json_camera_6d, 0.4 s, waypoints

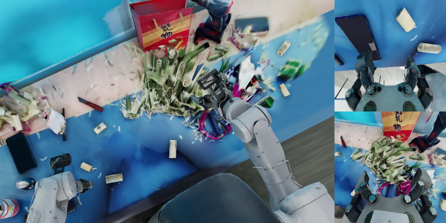R 132 -88 1135, -47 -50 72, 80 -58 12, 121. L -320 278 1187, 0 22 97, 95 -29 7, 87. Camera 1276, 0 -23 -97
{"right": {"position": [0.132, -0.088, 1.135], "rotation": [-0.359, -0.639, -0.681, 0.805, -0.581, 0.121], "gripper": 0.121}, "left": {"position": [-0.320, 0.278, 1.187], "rotation": [-0.300, -0.930, 0.214, 0.954, -0.292, 0.068], "gripper": 0.087}}

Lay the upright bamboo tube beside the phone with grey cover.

{"right": {"position": [0.132, -0.088, 1.135], "rotation": [-0.359, -0.639, -0.681, 0.805, -0.581, 0.121], "gripper": 0.121}, "left": {"position": [-0.202, 0.244, 1.205], "rotation": [-0.171, -0.960, 0.221, 0.985, -0.168, 0.032], "gripper": 0.088}}
